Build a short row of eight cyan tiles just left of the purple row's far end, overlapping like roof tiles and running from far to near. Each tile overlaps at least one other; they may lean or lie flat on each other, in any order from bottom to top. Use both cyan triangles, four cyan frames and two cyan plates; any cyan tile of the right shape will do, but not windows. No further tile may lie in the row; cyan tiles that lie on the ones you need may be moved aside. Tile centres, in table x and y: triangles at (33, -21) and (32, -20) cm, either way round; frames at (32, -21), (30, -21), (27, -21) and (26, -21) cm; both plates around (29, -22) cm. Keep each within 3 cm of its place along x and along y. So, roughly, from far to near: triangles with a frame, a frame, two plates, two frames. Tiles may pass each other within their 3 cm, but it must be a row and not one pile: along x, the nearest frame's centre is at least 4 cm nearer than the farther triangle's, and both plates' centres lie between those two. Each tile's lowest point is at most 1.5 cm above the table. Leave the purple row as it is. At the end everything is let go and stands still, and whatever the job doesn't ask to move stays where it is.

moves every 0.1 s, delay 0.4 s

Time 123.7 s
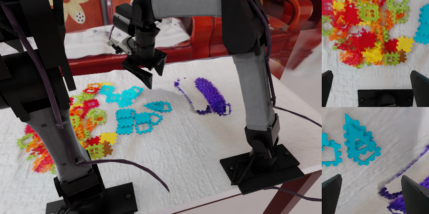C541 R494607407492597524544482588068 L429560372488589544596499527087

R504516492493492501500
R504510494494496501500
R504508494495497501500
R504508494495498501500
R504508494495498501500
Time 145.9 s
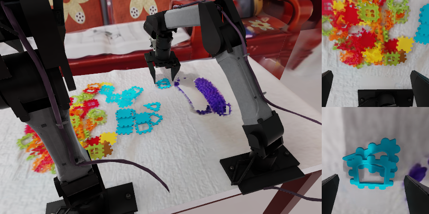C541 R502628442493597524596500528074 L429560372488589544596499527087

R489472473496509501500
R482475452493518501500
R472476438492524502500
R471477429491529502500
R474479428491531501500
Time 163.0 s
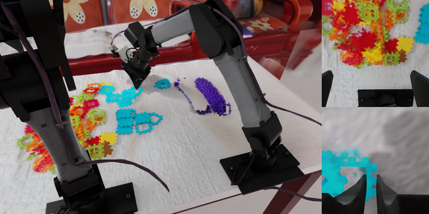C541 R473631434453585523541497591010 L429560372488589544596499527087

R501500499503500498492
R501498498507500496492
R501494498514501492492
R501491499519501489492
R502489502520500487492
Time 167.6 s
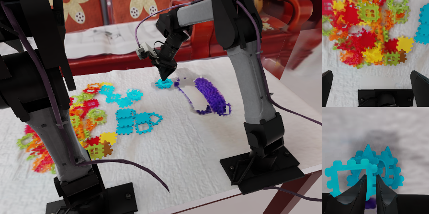C541 R500624437454588496472490595010 L429560372488589544596499527087

R501501500
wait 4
R503507497499500499491
R505513493498500498491
R503512496499500498491
R500509501501500499491
R499506502501500500514
R500506500501500500514
R500505499500500500511
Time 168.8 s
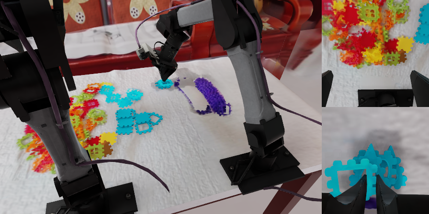C541 R500624437454589495472491595010 L429560372488589544596499527087

R501506498
R502506497
R502506497
R498498503502500500500
R494489510504500502500
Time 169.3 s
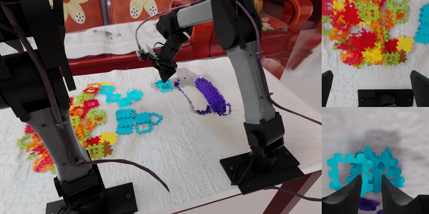C541 R500625438454589496472489595022 L429560372488589544596499527087

R492481500503501499540
R489473490502502497540
R484477467502502491530
R474479449503500487509
R472480436504500483505
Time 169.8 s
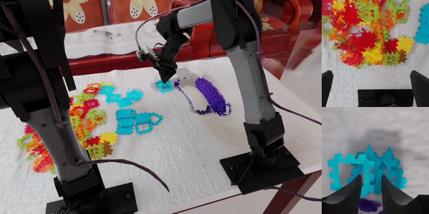C541 R500626438454589496472489595031 L429560372488589544596499527087

R476483433504502480500
R482487435504505478500
R484489437505507478500
R482490443506507479500
R477492448507508481500
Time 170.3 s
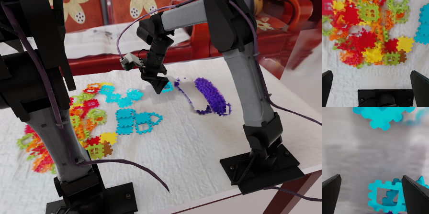C541 R491625419470595493468497595070 L429560372488589544596499527087

R481502465506507486500
R488509478506507490500
R494505493505505495500
R497498501504504498500
R496493504504502501500
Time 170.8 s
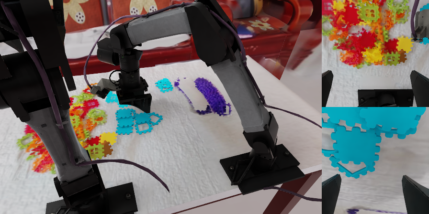C541 R484624390500600493469507595070 L429560372488589544596499527087

R495492503503501501500
R495492503503500501500
R495492503503500501500
R496495502
R498497500
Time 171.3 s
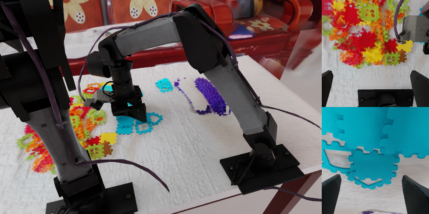C541 R483627386507600495475507597070 L429560372488589544596499527087

R499498499
hold
hold
hold
hold
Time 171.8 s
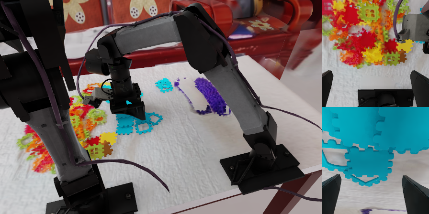C541 R482626387507600497475505597070 L429560372488589544596499527087

R500504499499499501500
R501507498
R503510497
R504510496
R505510496
R504511496498499500500
R504512496
R505511496
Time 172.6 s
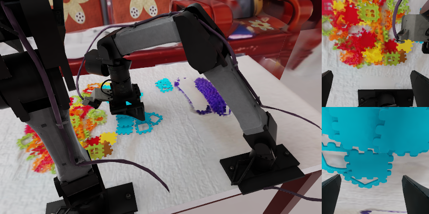C541 R481626387506600498475504597070 L429560372488589544596499527087

R505510496
R505509496
R505507497
R504506497
R504506497
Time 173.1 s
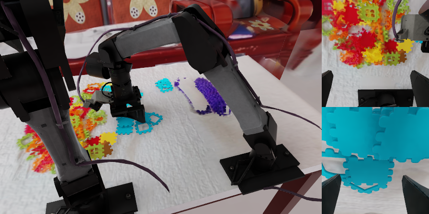C541 R481629387506600498475504597070 L429560372488589544596499527087

R503505497
R502503498
hold
hold
hold
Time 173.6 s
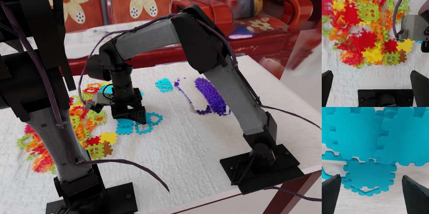C541 R482631387507600497475504597070 L429560372488589544596499527087

hold
hold
hold
R498499500
R497499499
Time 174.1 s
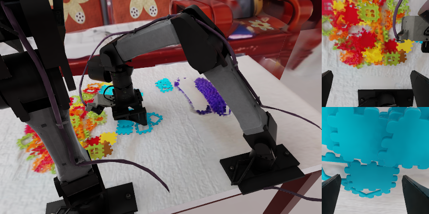C541 R483631386507600496474505596070 L429560372488589544596499527087

R497499500500500501460
R497498500500500501460
R497499500500500501460
R497499500501500500460
R498498500501500500460
R498498501501500500460
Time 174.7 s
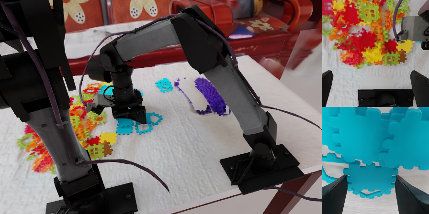C541 R483631386507600496474506596053 L429560372488589544596499527087

R493490503502500502490
R489481506502500504490
R497473518504500504490
R510471528504500502490
R519475537505500501490
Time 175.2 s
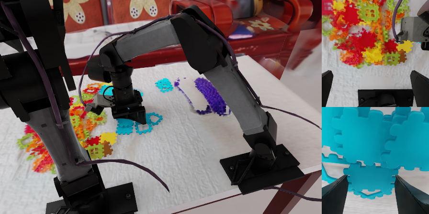C541 R482631386507600496474506596052 L429560372488589544596499527087

R521475547507500503490
R521476548509499504490
R521477547509498504490
R523480545509498502490
R526484545508498501490
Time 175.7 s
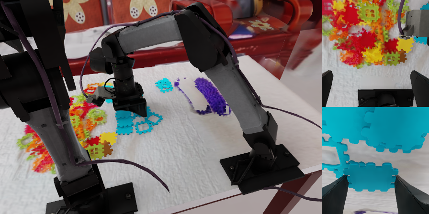C541 R484627392505600496474505596052 L429560372488589544596499527087

R527485545508498501490
R527484545508498501490
R526483543508498501490
R518484531507498500490
R516488529507498500490
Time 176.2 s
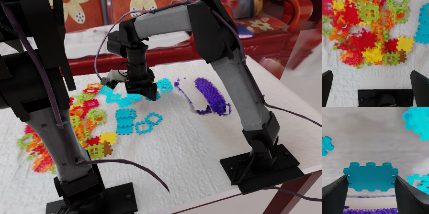C541 R491623409501600503475498597052 L429560372488589544596499527087

R514491529507499500490
R513493528506499501490
R515495527505500500490
R512495522505500499490
R508499515503499499490
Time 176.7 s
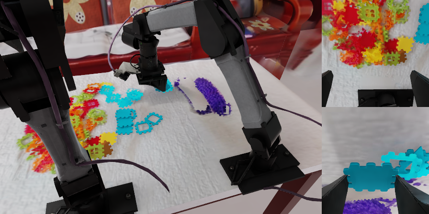C541 R499622421501600507473493596052 L429560372488589544596499527087

R505503511503499498490
R504506509
R506509508501501497490
R508512506500501496490
R508515505499501496490
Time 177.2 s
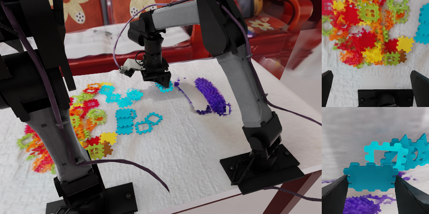C541 R502622427500600510473490596052 L429560372488589544596499527087

R508514505499501496490
R509511505500501496490
R509509505500501497490
R509508505500501497490
R509508504500501497490
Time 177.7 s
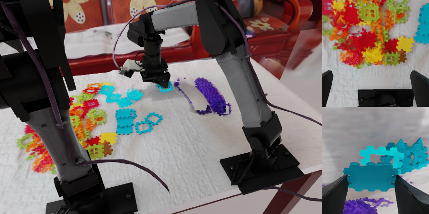C541 R501623428499599510472490595052 L429560372488589544596499527087

R509508503500501496490
R508508502499501496490
R507507500499501497490
R504504500
R502500499
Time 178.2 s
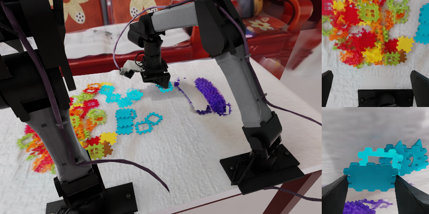C541 R501624428499599511472490595052 L429560372488589544596499527087

hold
hold
hold
R504505496498500499490
R508511492497500497490
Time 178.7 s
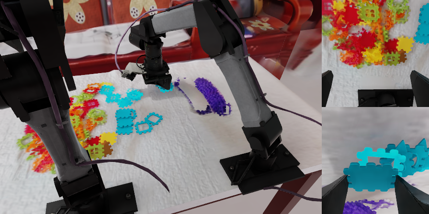C541 R503626429502599510472491596052 L429560372488589544596499527087

R505509497499500499490
R498503505502500502490
R495498508503500503524
R497498505502500502524
R497498504501500502520
R497498504
R497498504
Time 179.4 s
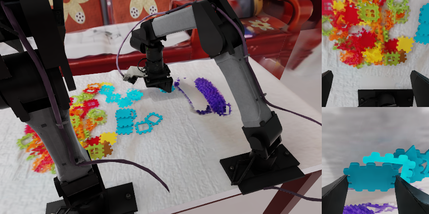C541 R504629428504600509472493596053 L429560372488589544596499527087

R497498504
R497498503
R494489506502500502500
R491479509504500504500
R479474494501502506500
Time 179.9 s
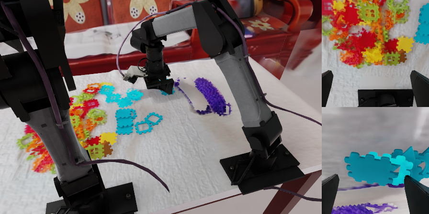C541 R505629428504600509473492596075 L429560372488589544596499527087

R470473476497504507500
R455479457493507510500
R438486443491509514500
R433491434489511515500
R435493431487512514500
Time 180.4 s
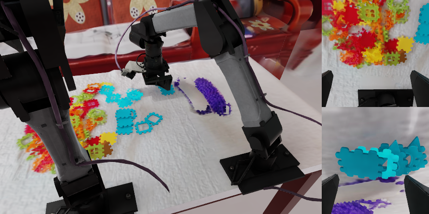C541 R503625431501599512473489596075 L429560372488589544596499527087

R438496433486513513500
R441499435485513512500
R456506447486511509500
R467511460488509507500
R480507477492507504500
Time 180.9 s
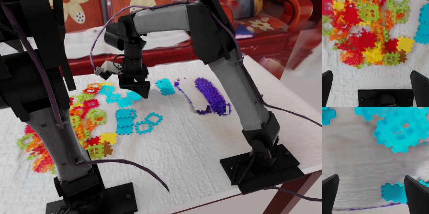C541 R480620409488599503481494598075 L429560372488589544596499527087

R490504485494505502500
R493501489496503501500
R493498491497501502500
R493498492497501502500
R493498491498500502500
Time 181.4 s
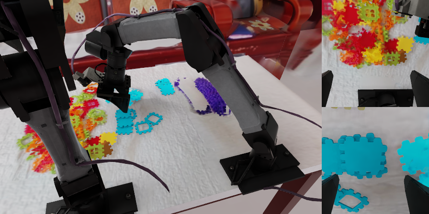C541 R467623394480598493490505599075 L429560372488589544596499527087

R494498493
R495499495
R497499499
R499499501
hold
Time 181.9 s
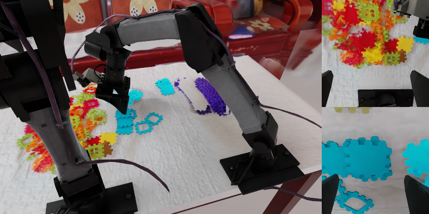C541 R466624393479597492492507599075 L429560372488589544596499527087

hold
hold
hold
R500504500499502500500
R499508500498503501500
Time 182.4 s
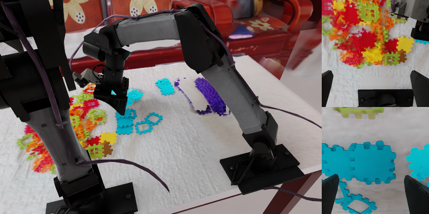C541 R465623392478597491491507599075 L429560372488589544596499527087

R500511499498504501500
R504511497497503499500
R509513496497503497500
R508514497497502497500
R508515497497502497500
R508514498498501497500
R509515498498501497500
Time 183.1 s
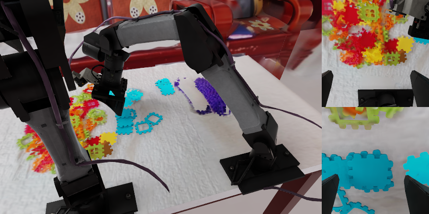C541 R463624392474596492493507600075 L429560372488589544596499527087

R509513498498501497500
R509511498498501497500
R508509498498501497500
R509508498498501497500
R509508498498501497500
